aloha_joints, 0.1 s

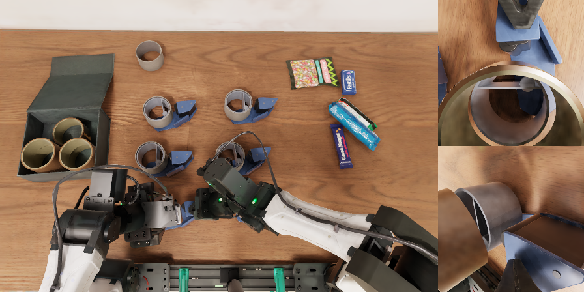R joints 54 96 42 2 -28 59, 161 96 65, -5 70 -71, 3 -71 -70, 0. L joints -6 49 29 -54 21 76, 153 177 89, 21 -37 -90, -98 -14 -17, 86. Camera 77 38 777, 33 -1 -94, -1 -100 1
[-0.102, 0.862, 0.499, -0.938, 0.366, 1.333, 0.90, 0.946, 1.671, 0.727, 0.036, -0.485, 1.038, 0.00]

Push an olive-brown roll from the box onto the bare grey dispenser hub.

[-0.101, 0.869, 0.499, -0.936, 0.361, 1.333, 0.72, 0.947, 1.685, 0.722, 0.011, -0.469, 1.039, 0.00]
